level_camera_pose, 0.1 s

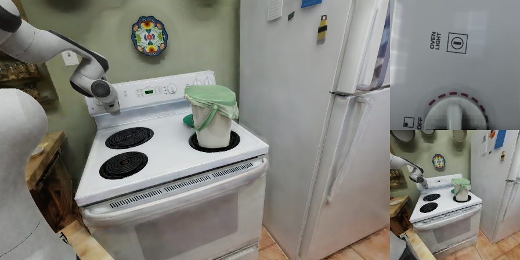R -473 245 1014, -29 36 89, 22 93 -30, 10. Camera 438, -4 43 90, 100 9 0
R382561504471536589522593470010

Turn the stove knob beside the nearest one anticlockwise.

R382561504470534589538590479009
